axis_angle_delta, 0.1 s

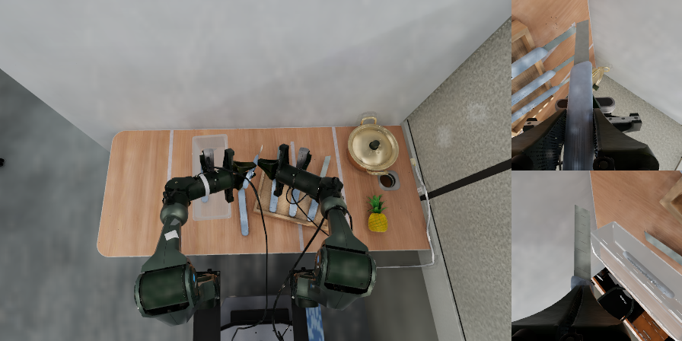R 352 -23 150, 53 78 -35, -63 8 -78, 0. L 320 10 180, 41 -83 -38, 60 -6 80, 24. Camera 62 -3 931, 32 0 -95, -1 -100 0

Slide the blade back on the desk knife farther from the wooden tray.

right position: 0.1 0.9 0.0; rotation: -0.79 -0.61 0.06 1.1
left position: -0.1 -0.2 0.1; rotation: -0.17 -0.36 -0.92 0.6; gripper: 0.0
